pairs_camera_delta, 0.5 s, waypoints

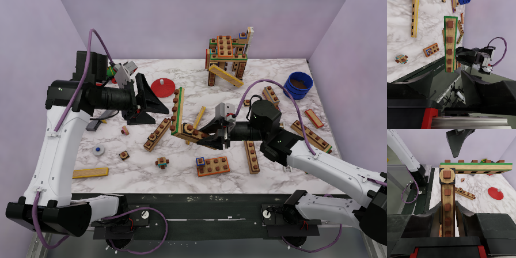R 23 24 676, -99 1 15, 5 -89 44, 31. L -103 -43 622, 76 0 64, 60 -35 -72, 72. Camera 848, 0 -48 -88

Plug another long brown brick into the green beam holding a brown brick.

R: position x=-1 y=+33 z=-10 rotation rx=-3.0 ry=-4.7 rz=-3.4 grip=-31 | L: position x=-8 y=-22 z=+13 rotation rx=-0.7 ry=-4.2 rz=-5.8 grip=-1
